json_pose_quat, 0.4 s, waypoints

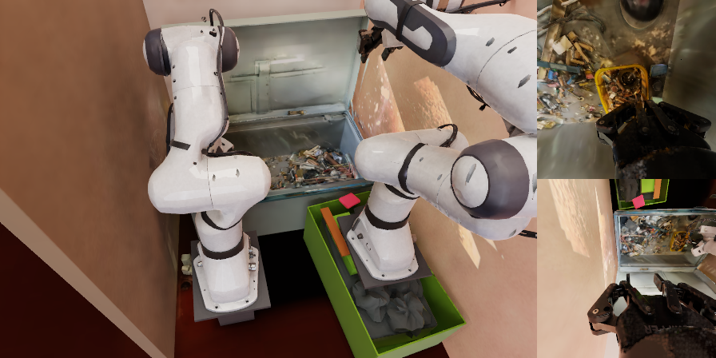R 308 -249 662, 34 -1 -94, 0 100 -1, 56. L 428 233 102, 19 -2 -98, 8 100 0, 7. Camera -468 189 1138, 64 -12 -76, -19 -98 -1
{"right": {"position": [0.308, -0.249, 0.662], "rotation": [0.171, -0.001, 0.985, -0.003], "gripper": 0.056}, "left": {"position": [0.428, 0.233, 0.102], "rotation": [0.093, 0.042, 0.995, -0.005], "gripper": 0.007}}

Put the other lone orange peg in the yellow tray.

{"left": {"position": [0.429, 0.233, 0.089], "rotation": [0.094, 0.040, 0.995, -0.003], "gripper": 0.000}}
